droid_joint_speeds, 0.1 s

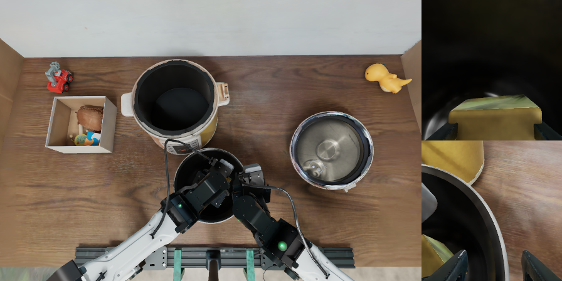R joints 50 56 29 -15 30 25, 248 -91 154, 80 16 -59, 19 -98 0, 42. L joints -51 84 45 -15 -4 -17, 242 -21 101, 44 -40 -80, -56 -82 11, 46. Camera 156 0 858, 27 1 -96, 0 -100 -1

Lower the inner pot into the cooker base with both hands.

[0.01, 0.01, 0.03, -0.01, 0.02, 0.01, 0.55, -0.02, 0.10, 0.00, 0.07, 0.00, -0.09, 0.61]
